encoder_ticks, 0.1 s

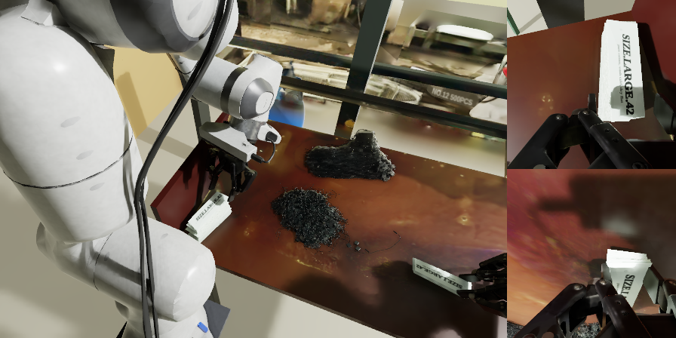R joints 60 -33 -105 -162 -7 152 -118, 306 -317 33, 8 55 -83, -99 14 -1, 37. L joints -2 4 1 -146 9 118 5, 307 278 85, -51 16 -84, 25 97 3, 59. Camera -119 12 731, 61 25 -75, 37 -93 -1
2732,1671,855,200,1970,3776,704,37,2023,2089,2058,389,2148,3393,2108,59

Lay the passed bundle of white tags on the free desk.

2724,1673,860,200,1969,3768,704,0,2023,2089,2058,389,2148,3393,2108,59
